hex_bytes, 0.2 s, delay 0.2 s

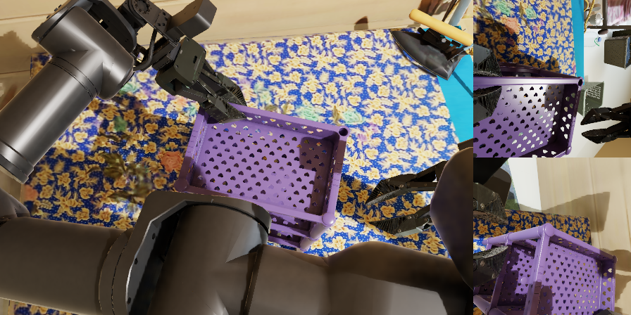R 235 724 172, -76 64 -11, -7 9 99, 31. L 16 727 356, 72 63 -30, -23 -20 -95, 11. Camera 1030, 1 94 35, 100 -1 0

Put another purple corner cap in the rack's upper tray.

7F68038037F77FD7FEA8B800800800800800800FFF
